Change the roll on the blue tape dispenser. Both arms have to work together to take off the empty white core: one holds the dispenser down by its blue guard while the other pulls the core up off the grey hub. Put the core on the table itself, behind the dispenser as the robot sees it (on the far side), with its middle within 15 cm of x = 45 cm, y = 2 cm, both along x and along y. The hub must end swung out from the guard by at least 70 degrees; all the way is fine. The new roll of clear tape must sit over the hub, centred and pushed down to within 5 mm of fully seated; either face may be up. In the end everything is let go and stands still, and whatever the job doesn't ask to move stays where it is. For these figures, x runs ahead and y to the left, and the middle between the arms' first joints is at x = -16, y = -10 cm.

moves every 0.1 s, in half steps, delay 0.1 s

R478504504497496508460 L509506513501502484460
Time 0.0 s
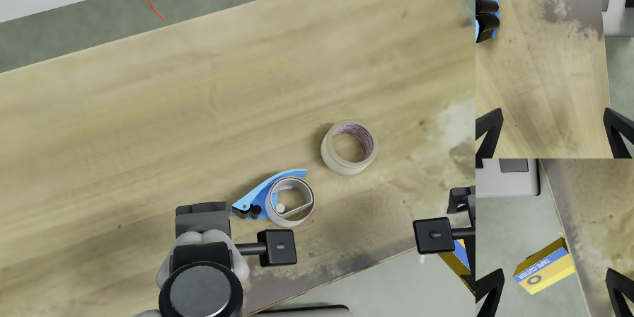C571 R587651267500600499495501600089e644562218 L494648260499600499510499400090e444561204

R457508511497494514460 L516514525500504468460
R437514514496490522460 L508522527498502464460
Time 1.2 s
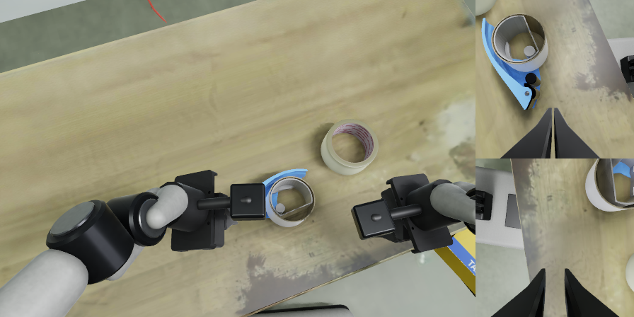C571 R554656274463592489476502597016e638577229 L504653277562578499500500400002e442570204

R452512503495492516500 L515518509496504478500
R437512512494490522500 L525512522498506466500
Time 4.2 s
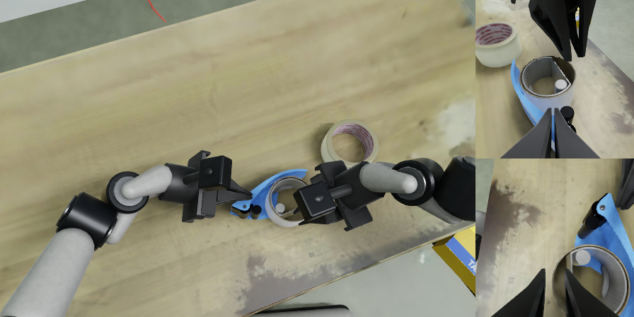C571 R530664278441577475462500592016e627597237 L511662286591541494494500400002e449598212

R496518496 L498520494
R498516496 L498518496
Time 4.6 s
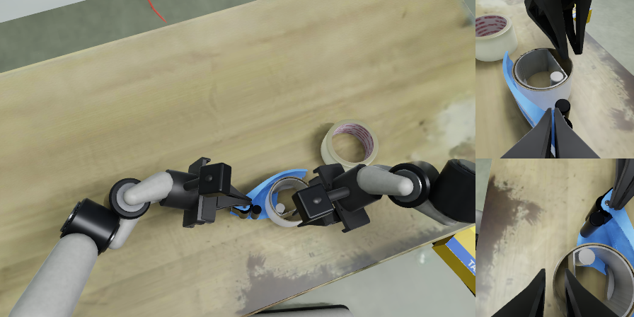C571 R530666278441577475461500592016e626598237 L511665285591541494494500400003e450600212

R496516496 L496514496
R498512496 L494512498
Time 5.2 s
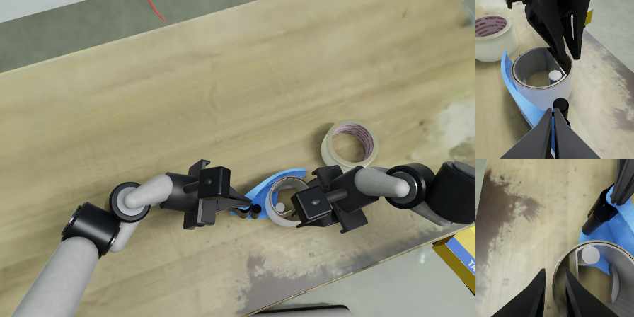C571 R530669278441577475462500592016e625600236 L510665286591540496495503400003e450601212

R498510496 L492524493498496504500
R498506496500500502484 L493524491496496504500
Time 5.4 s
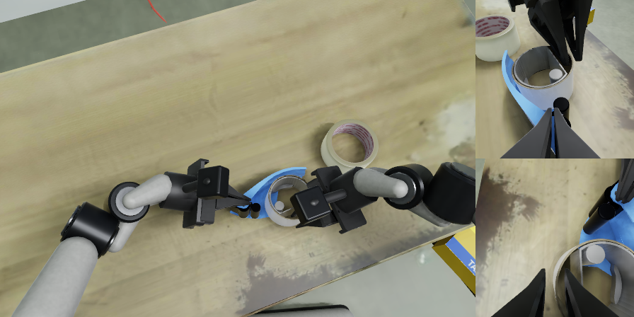C571 R530670278441576475461500592011e625600236 L510665286592540497495503400003e450601212

R498504496500500500484 L493524489496498506500
R500506496498500500495 L493524489496498506500
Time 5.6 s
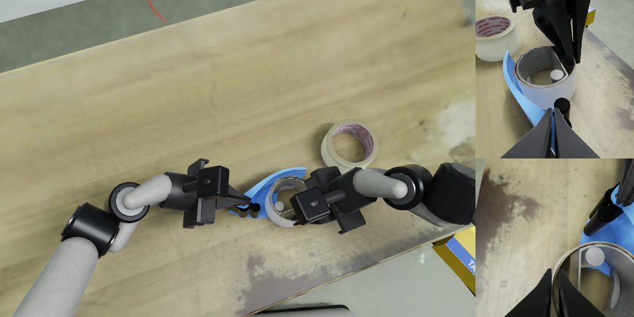C571 R530670278440576475461500592006e625600236 L510665286592540497495503400003e450601212

R500506496498500500495 L495524490496498506500
R500504496500502500495 L495524490496498506500
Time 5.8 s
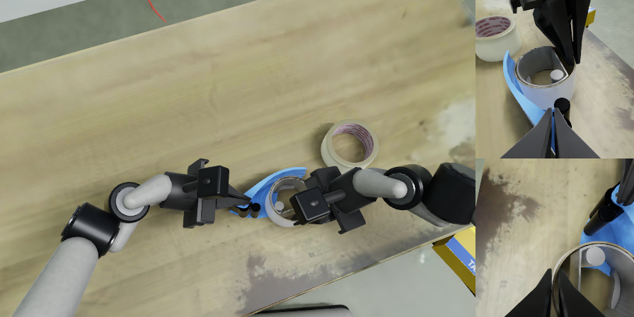C571 R530670278440576475461499592006e625600236 L510665286592540497496503400003e450601212

R500504496 L495524490496498506500
R500504496 L495524490496498504500
R500504496 L495524490496498504500
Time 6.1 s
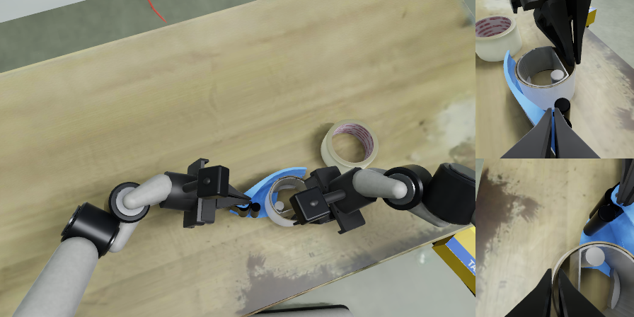C571 R529670278440576476461499592005e625600236 L510665286592540498496503400003e450601212

R500504496 L493524487496498506500
R500504496 L493524487496498506500
R500502496 L495522490496498506500
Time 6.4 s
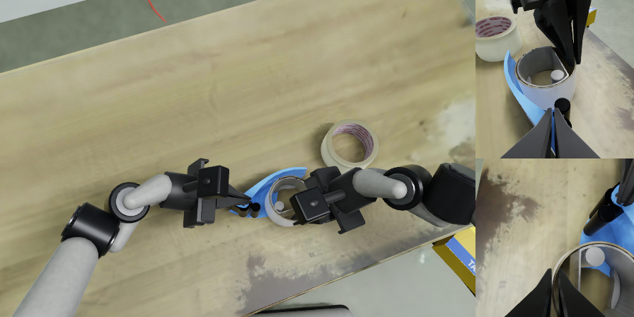C571 R529670278440576476461499592005e625600236 L510665286592540498496504400003e450601212

R498502494 L495524488494498504500
R500504496 L495524488494500504500
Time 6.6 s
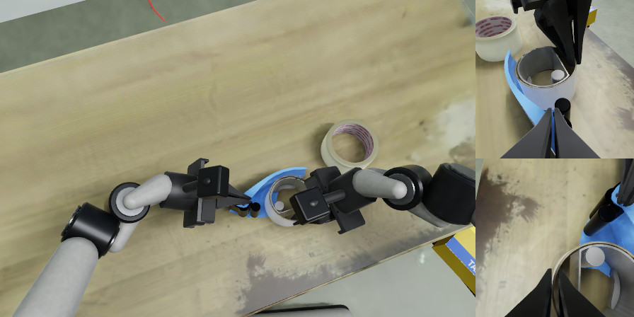C571 R529670278440576476461499592005e625600236 L510665286592540498496504400003e450601212

R500504496 L495522488494500504500
R500502496 L493524489496498506500
R500504496 L493524487496498506500
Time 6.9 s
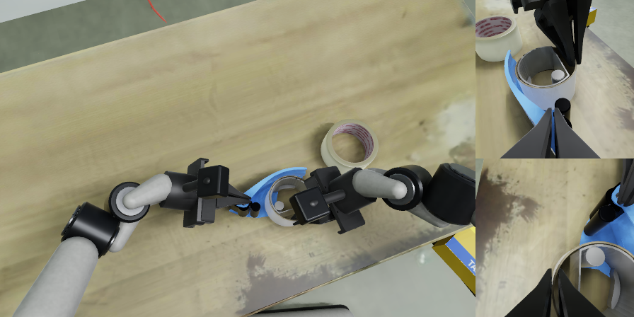C571 R529670278440576476461499592005e625600236 L510665286592540498496504400003e450601212

R500504496 L493524487494498506500
R494498494498514500495 L495522488494498504500
R491494491498530500495 L495522488494498504500
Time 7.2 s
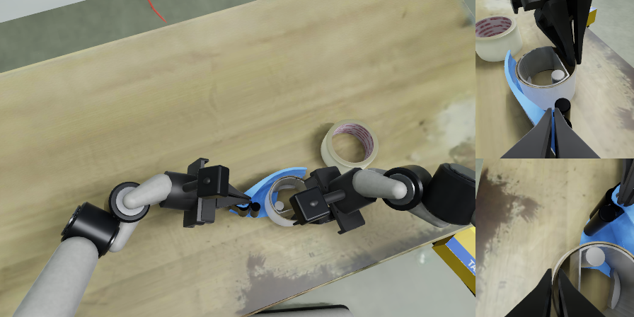C571 R529670278439577480468499595005e626600236 L510665286592540498496504400003e450601212

R493496491498538500495 L495522488496500504500
R493494491500538500495 L495522488496500504500
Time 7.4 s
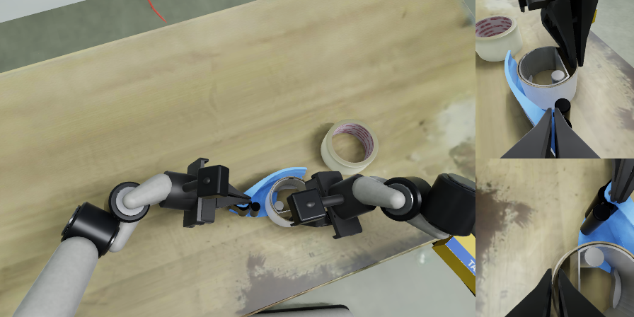C571 R528670277437577489482500598005e627602234 L510665286592540498496504400003e450601212

R490494493500538500495 L495524488496498506500
R490494493500536500495 L493524487494498506500
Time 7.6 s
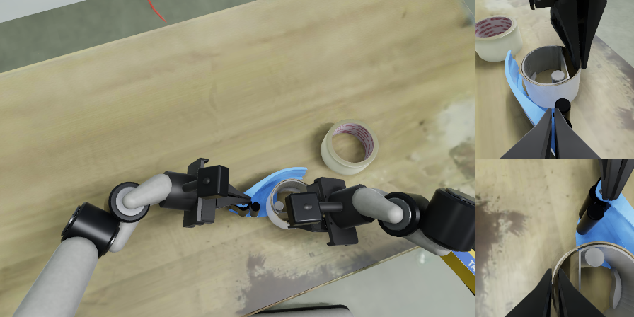C571 R527670277436577496493500600005e627603232 L510665286592540498496504400003e450601212

R490496495500536502495 L495522488494498504500
R488496497498538502495 L495522486494500504500
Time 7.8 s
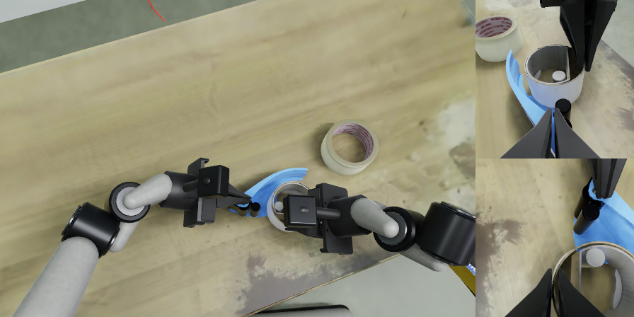C571 R526670276436577506510500600005e627607230 L510665286592540498496504400003e450601212

R488496499498538502495 L495524486494500504500
R488496501500538500495 L493522487494498506500
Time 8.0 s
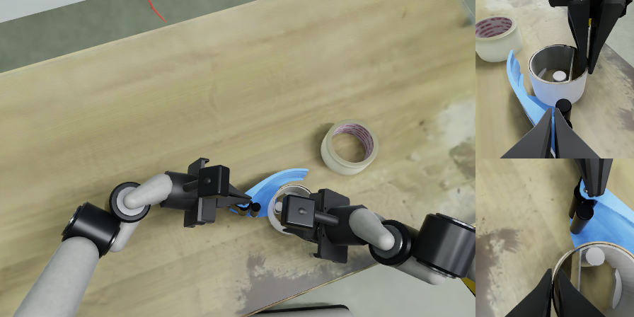C571 R525670276438577515523500597005e626612227 L510665286592540498496504400003e450601212

R488496501500538500495 L493524487494498506500
R486496501500538500495 L493524485494500506500
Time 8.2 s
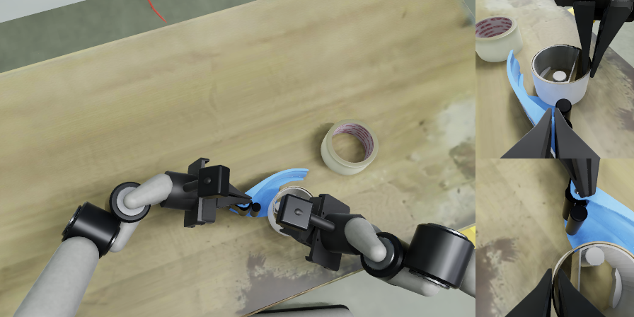C571 R524670275441577524537500593005e623617225 L511665286592540498496504400003e450601212

R490496503500522502495 L493524485494500506500
R492496503500518502495 L493522487496498504500
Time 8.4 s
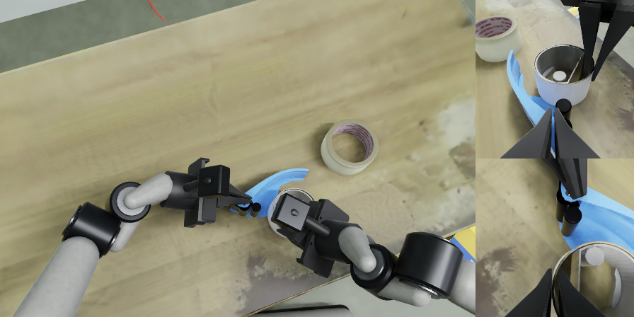C571 R523670275442577528543500590005e622620223 L511665286592540498496504400003e450601212

R492496503500524502495 L493522487496498504500
R490496501500524502495 L493522487494500506500
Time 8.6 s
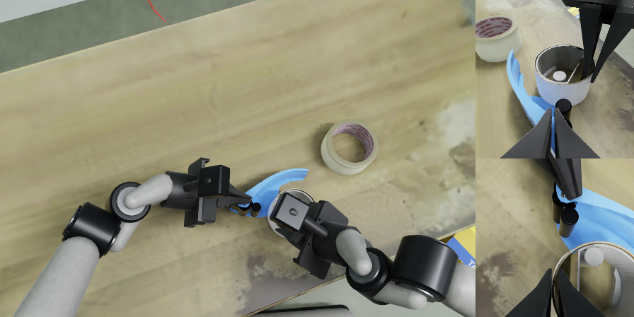C571 R522670276445577534552499586005e619625220 L511665286592540498496504400003e450601212

R488496503500524502495e449560454 L493522487494500506500
R488496503498528502495e436568441 L493522487496498506500
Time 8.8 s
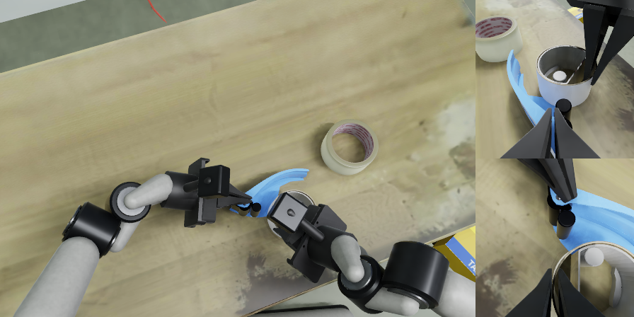C571 R521670276449577538559499581005e613631215 L511665286592540498496504400003e450601212

R486496501498526502495 L493522487496498506500
R492496501500512502495 L493524485494500506500
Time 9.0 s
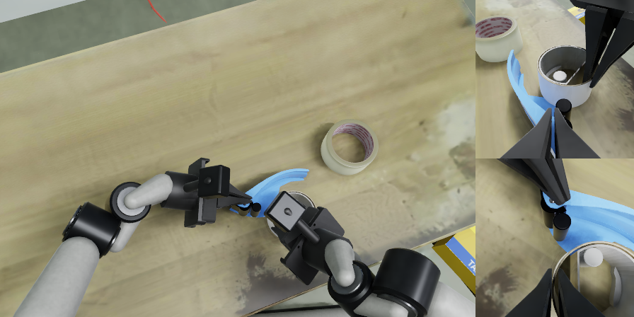C571 R520670276452577542565500576005e609635211 L511665286592540498496504400003e450601212

R498496504 L493522487494500504500
R500496504 L493522487494500504500
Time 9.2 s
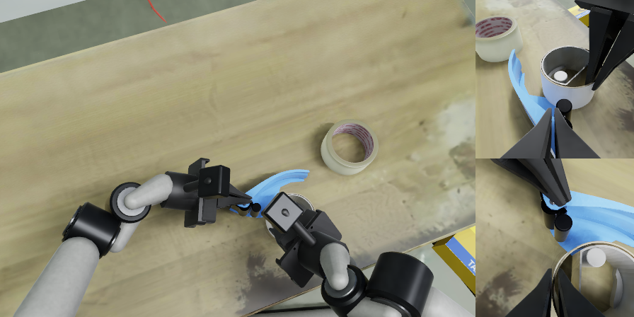C571 R520670276452577542565500576005e608636211 L511665286592540498496504400003e450601212

R502496506 L491524487494498506500
R502496506 L491524487496498506500
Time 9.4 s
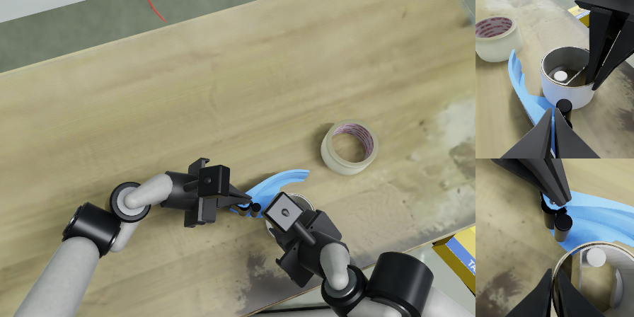C571 R520670276452577542565500576005e608636211 L511665286592540498496504400003e450601212

R500496504 L493524485494500506500
R500496504 L493524485494500506500
R500498504 L493522485496500506500
L493522487496498506500
L493524485494500506500
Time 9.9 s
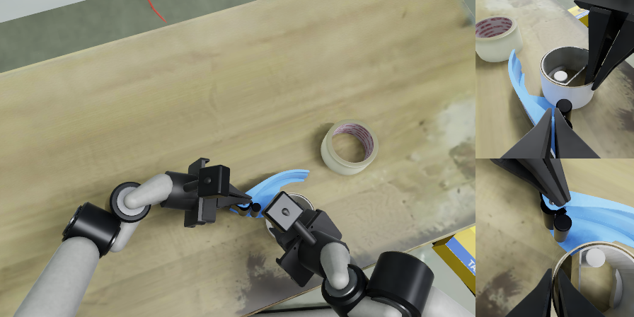C571 R520670276452577542565500576005e608636211 L511665286592540498496504400003e450601212

L493524485494500506500
R500498500502500502495 L493522487494500506500
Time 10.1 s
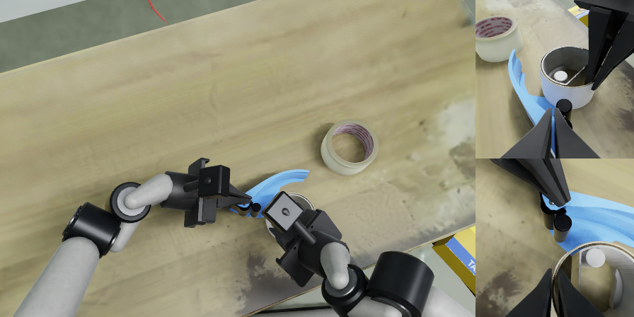C571 R520670276452577542565500576005e608636211 L511665287592540498496504400003e450601212

R498498498504500504495 L493522487496498504500
R498492498 L493522487496498504500
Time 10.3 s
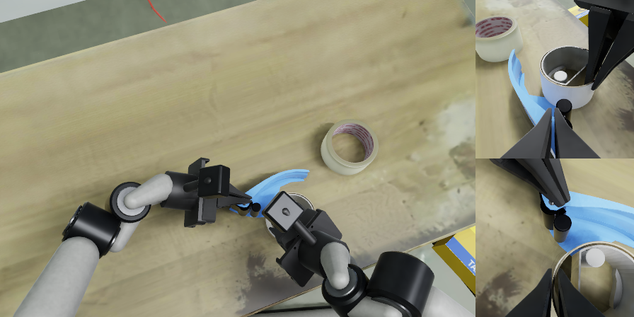C571 R520670276451576543566500575005e609635210 L511665287592540498496504400003e450601212

R498490498e484516477 L493522485494500504500
R498486498e478518474 L493522485494500504500
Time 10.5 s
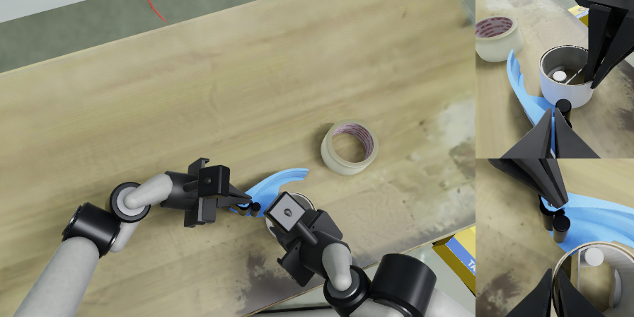C571 R521669276451576543565499576005e608636209 L511665287592540498496504400003e450601212

R500500500500500500495 L493522487494498506500
R500500500 L493524487494498506500
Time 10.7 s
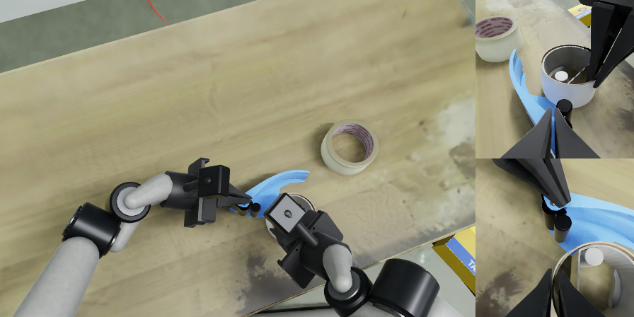C571 R520669275450576543565500576005e607638207 L511665287592540498496504400003e450601212

L493522485494500504500
L493522485496500504500
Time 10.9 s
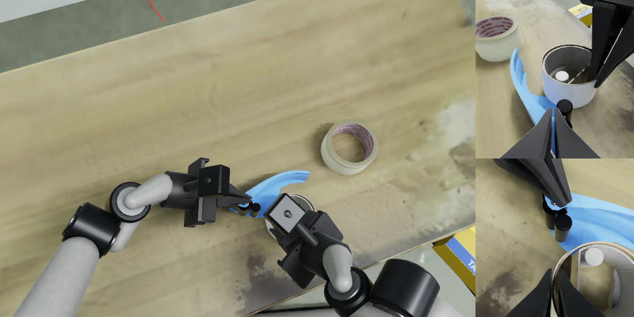C571 R520669275451576542565500576005e606638207 L511665287592540498496504400003e450601212

R500500502496500496495 L493522487496500504500
R498498502491500491495 L493522487496500504500
R498490506494502496495 L493522487494500506500
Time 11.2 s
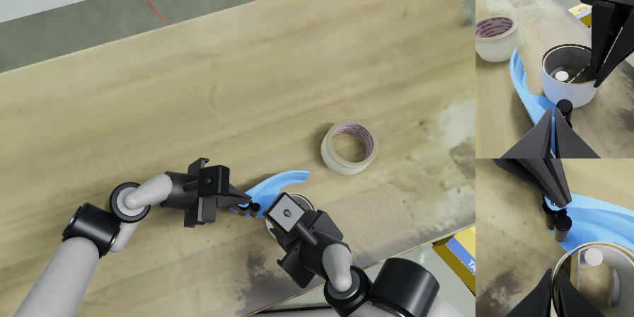C571 R520668276452578540565500576005e604638208 L510665287592540498497504400003e450601212

R498488504 L493522487494500506500
R500490500e485508491 L495522488494500506500
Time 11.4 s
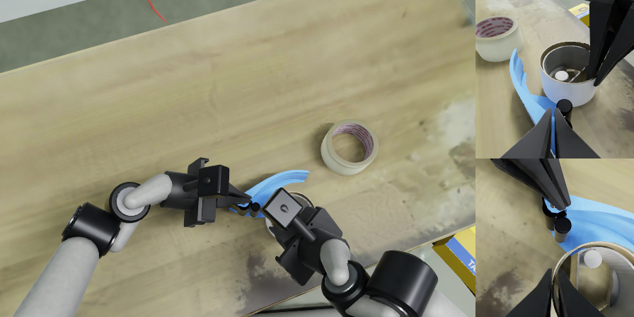C571 R520668276453578540565500576005e603638209 L510665287592540498497504400003e450601212

R500492500e483508491 L495522486494500504500
R498488500 L495522486494500504500
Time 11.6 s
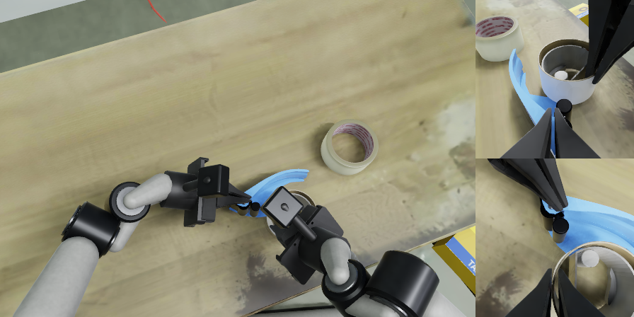C571 R520667276453578541565500576005e603639208 L510665287592540498497504400003e450601212

R500490498 L495522486496500504500
R500492498 L495522486496500504500
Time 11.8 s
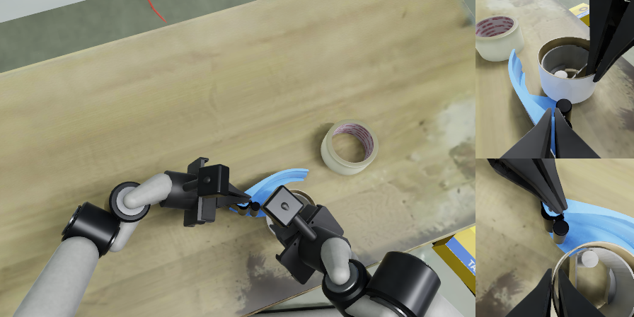C571 R520666276453578541566500576005e602639208 L510665287592540499497504400003e450601212

R500494498 L495522486494500504500
R500492498 L495522486494500504500
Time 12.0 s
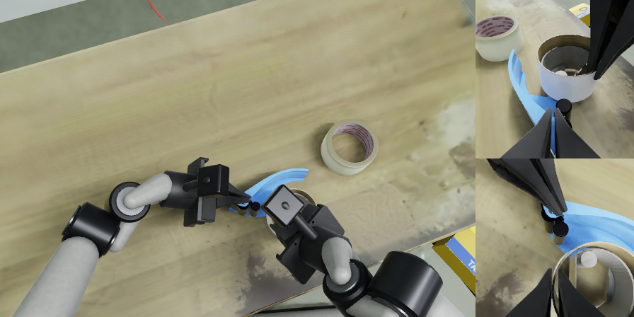C571 R520665276453578541566500576005e602639208 L510665287592540499497504400003e450601212

R500490498 L495522486494500504500
R502490498 L495522486494500504500
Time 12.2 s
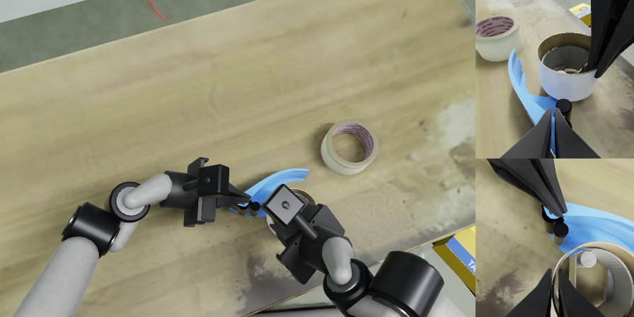C571 R520664276453578541566500576005e601639208 L510665287592540499497504400003e450601212

R502488498 L495522486494500504500
R500490498 L495522486494500504500
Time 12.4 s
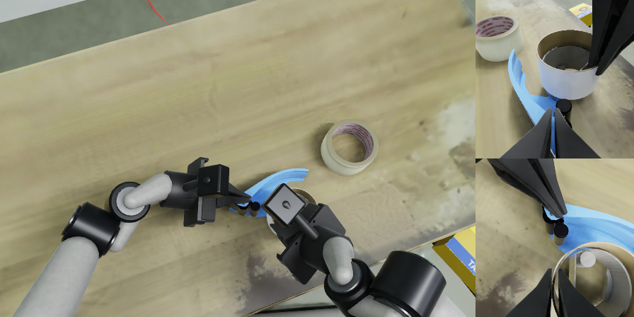C571 R520663276453578541565501576005e601639208 L510665287592540499497504400003e450601212

R500494500 L495522486494500504500
R500492500 L495522486494500504500
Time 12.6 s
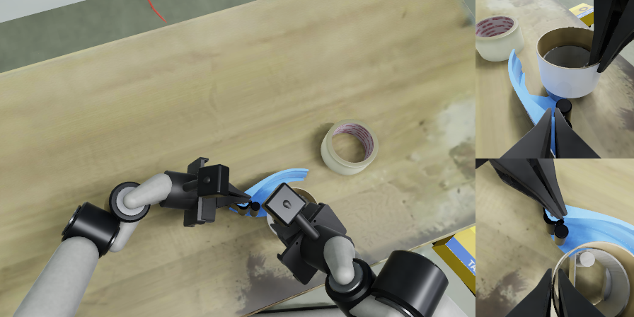C571 R520662276453578540565501576005e601639208 L510665287592540499497504400003e450601212

R500488498 L495522486494500504500
R502488498 L495522486494500504500
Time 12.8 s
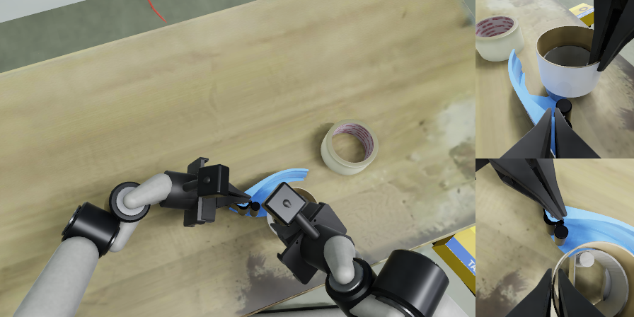C571 R520661276453578540565501576005e600639209 L510665287592540499497504400003e450601212

R502488500 L495522486494500504500
R502490500 L495522486494500504500
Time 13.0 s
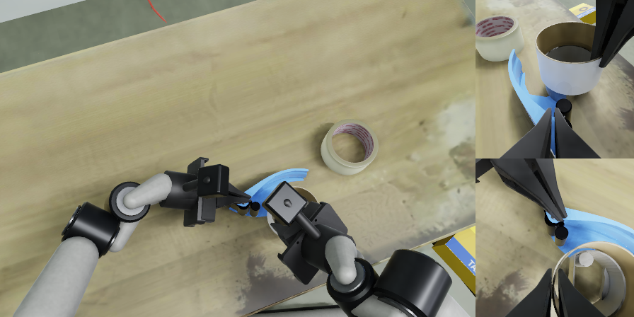C571 R520660276452578540565501576005e600639209 L510665287592540499497504400003e450601212

R502488500 L495522486494500504500
R502492500 L495522486494500504500
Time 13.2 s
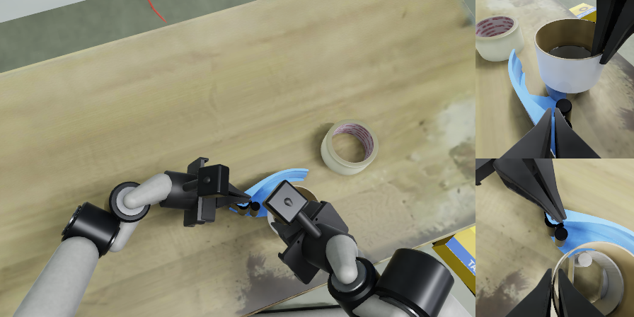C571 R520659276452578540565501576005e600639209 L510665287592540499497504400003e450601212

R502492500 L495522486494500504500
R502492498 L495522486494500504500
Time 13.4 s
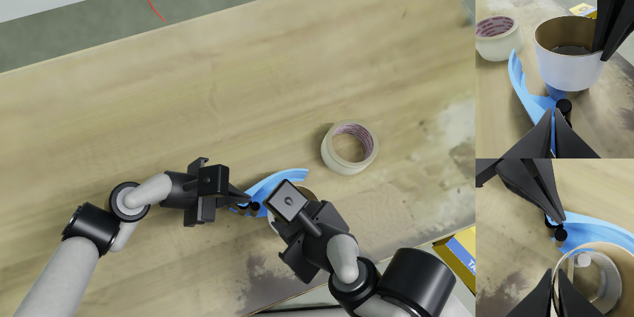C571 R520658276452578540565501576005e599639209 L510665287592540499497504400003e450601212

R502488500 L495522486494500504500
R502488500 L495522486494500504500
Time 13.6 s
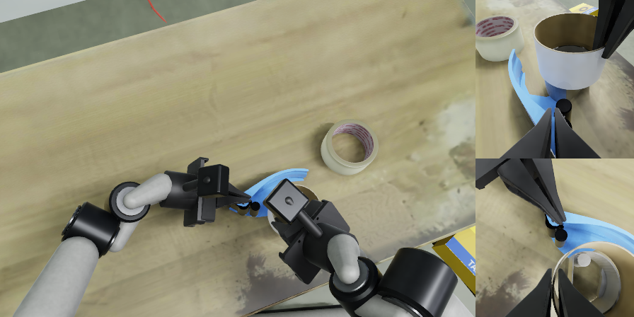C571 R520657276452578540565501576005e599639210 L510665287592540499497504400003e450601212

R502488500 L495522486494500504500
R502490500 L495522486496500504500
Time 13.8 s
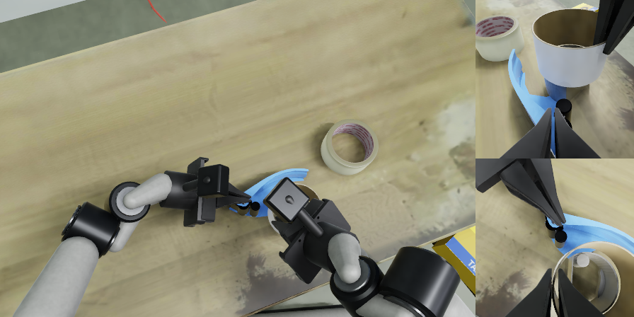C571 R520656276452578540565501576005e598639210 L510665287592540499497504400003e450601212

R504494500 L495522486494500504500
R504498500 L495522486494500504500
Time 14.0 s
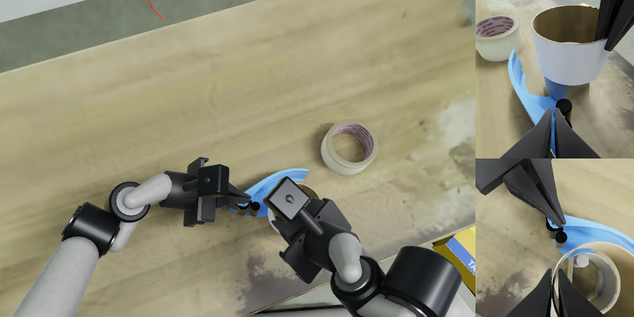C571 R520655276452578540565501576005e598639210 L510665287592540499497504400003e450601212

L495522486494500504500
L495522486494500504500
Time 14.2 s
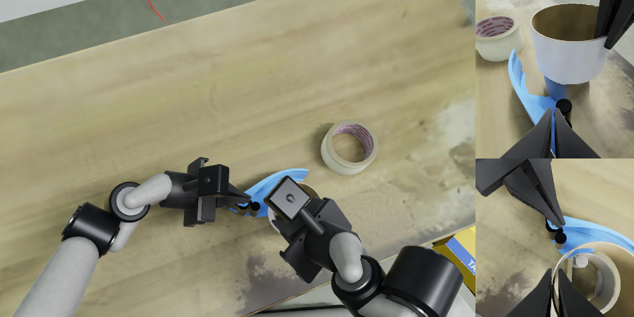C571 R520655276452578540565501576005e598639210 L510665287592540499497504400003e450601212

L495522486494500504500
L495522486494500504500
L495522486494500504500
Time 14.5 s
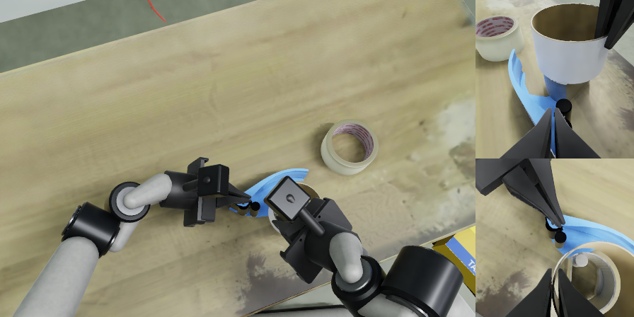C571 R520655276453578540565501576005e598639210 L510665287592540499497504400003e450601212

L495522486494500504500
L495522486494500504500
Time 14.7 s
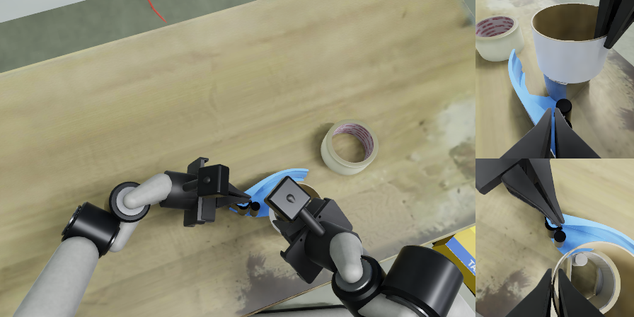C571 R520655276453578540566501576005e598639210 L510665287592540499497504400003e450601212

R523494518 L495522486494500504500
R546490537 L495522486494500504500
R542492535 L495522486494500504500
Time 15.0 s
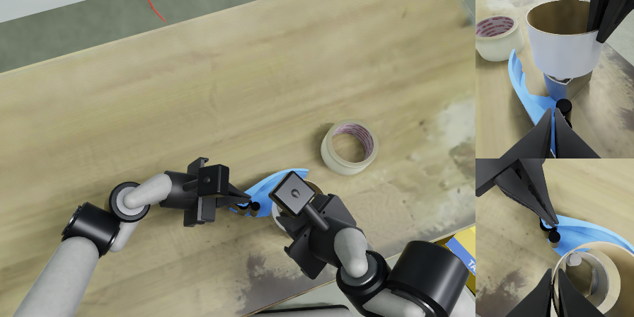C571 R525654281453578541567501575005e601638212 L510665287592540499497504400003e450601212

R513500539 L495522486494500504500
R494502554 L495522486494500504500
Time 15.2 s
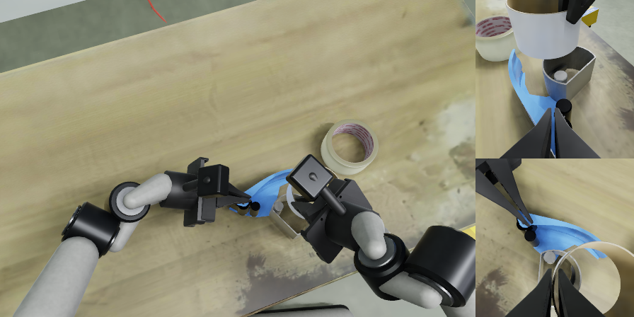C571 R527653283453578540566501575005e603636216 L510665287592540499497504400003e450601212

R497500570 L495522486494500504500
R476496562 L495522486494500504500
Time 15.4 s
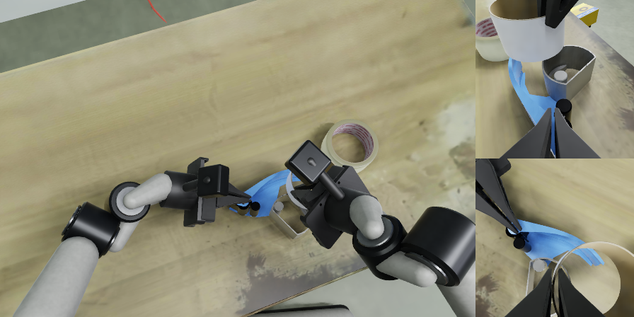C571 R527654291454579541566500575005e602634220 L510665287592540499497504400003e450601212

R460502557 L495522486494500504500
R454502559 L495522486494500504500
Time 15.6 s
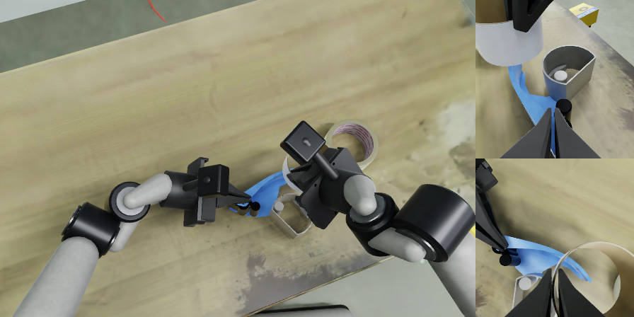C571 R523655299454579540566501575005e599631226 L510665287592540499497504400003e450601212

R467496540e483476539 L495522486494500504500
R467496540e483472539 L495522486494500504500
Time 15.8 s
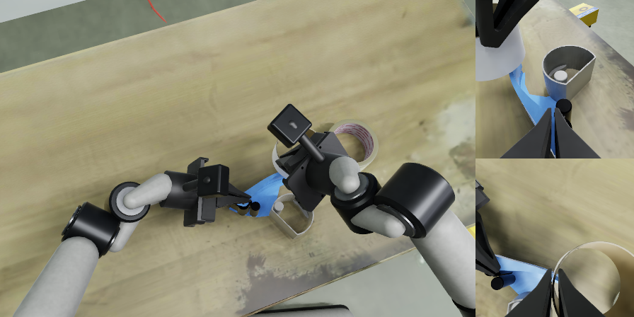C571 R520655302453579540566501575005e597629229 L510665287592540499497504400003e450601212

R463504550 L495522486494500504500
R458506559 L495522486494500504500
